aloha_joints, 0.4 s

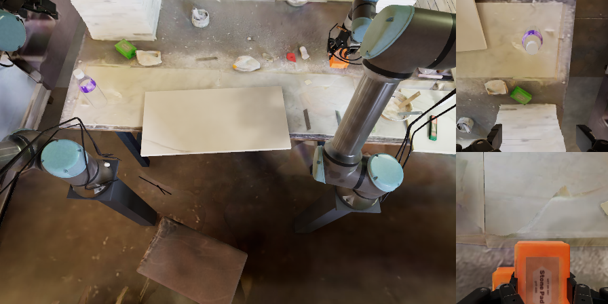R joints 79 -67 103 -126 -90 -9, 600 -480 62, 0 0 -100, 2 100 0, 56. L joints 72 -127 112 -103 -81 -16, 372 561 424, 48 0 -88, 0 100 0, 88. Camera -311 -25 1015, 41 1 -91, 4 -100 1
[1.257, -2.215, 1.954, -1.796, -1.422, -0.279, 1.00, 1.384, -1.163, 1.795, -2.207, -1.570, -0.164, 0.64]

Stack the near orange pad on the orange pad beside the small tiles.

[1.257, -2.215, 1.954, -1.796, -1.422, -0.279, 1.00, 1.336, -1.060, 1.636, -2.143, -1.571, -0.236, 0.18]
